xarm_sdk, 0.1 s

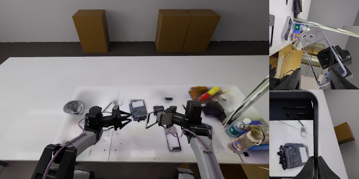R 282 -126 283, 57 77 -30, 60 -13 79, 5. L 281 22 230, 20 -98 -6, 25 0 97, 36. Camera -88 -1 843, 69 -1 -72, -2 -100 0
right.set_servo_cartesian([281.8, -125.9, 282.7, 111.0, -32.5, 132.0])
right.set_gripper_position(44)
left.set_servo_cartesian([280.7, 21.6, 230.3, 93.3, 14.0, 12.5])
left.set_gripper_position(342)

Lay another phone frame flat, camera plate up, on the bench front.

right.set_servo_cartesian([284.6, -69.1, 322.0, 98.5, -15.8, 153.8])
right.set_gripper_position(0)
left.set_servo_cartesian([275.9, 7.3, 248.7, 89.6, 13.5, 5.1])
left.set_gripper_position(339)
